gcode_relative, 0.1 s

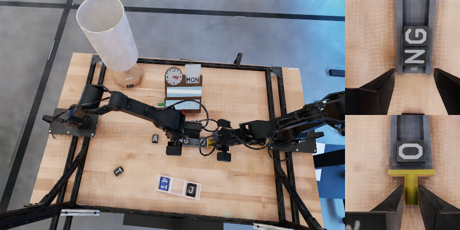R -44 -146 17, 0 50 -86, 100 -1 0, 14. L -41 21 45, 0 -13 -99, -100 1 0, 44. Camera -241 29 905, 34 2 -94, 7 -100 0

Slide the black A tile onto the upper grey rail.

T1 G91 G1 X0.0 Y0.0 Z0.0 A0.0 B0.0 C0.0 S0.0
T2 G91 G1 X-0.1 Y23.0 Z0.5 A1.7 B0.0 C-0.2 S45.6
